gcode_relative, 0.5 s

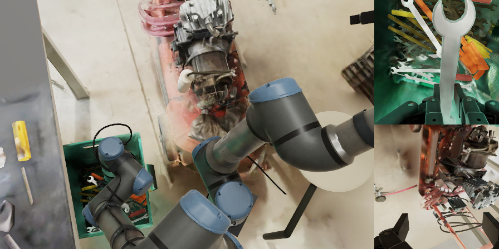R -50 -652 826, 61 1 -80, 55 72 42, 88. L 380 -14 244, -6 28 -96, -61 -77 -19, 19. Camera 80 4 1716, 13 -23 -97, -88 -48 0

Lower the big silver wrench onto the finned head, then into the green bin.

T2 G91 G1 X-14.0 Y2.2 Z-80.1 A3.1 B-0.1 C11.9 S0.0
